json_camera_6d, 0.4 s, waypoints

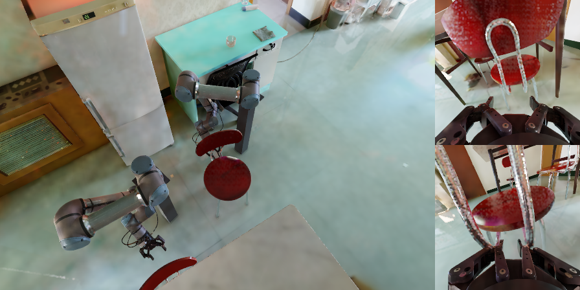R -6 95 2081, 46 87 16, -89 46 3, 37. L -351 668 1586, 58 79 21, -80 60 -5, 88. Camera 1455, 0 -51 -86
{"right": {"position": [-0.006, 0.095, 2.081], "rotation": [0.050, 0.160, -0.986, -0.885, 0.465, 0.030], "gripper": 0.037}, "left": {"position": [-0.351, 0.668, 1.586], "rotation": [0.165, 0.145, -0.976, -0.798, 0.601, -0.045], "gripper": 0.088}}

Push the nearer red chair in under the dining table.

{"right": {"position": [0.053, 0.143, 2.052], "rotation": [-0.008, 0.162, -0.987, -0.917, 0.392, 0.072], "gripper": 0.038}, "left": {"position": [-0.351, 0.668, 1.586], "rotation": [0.163, 0.146, -0.976, -0.799, 0.599, -0.044], "gripper": 0.088}}
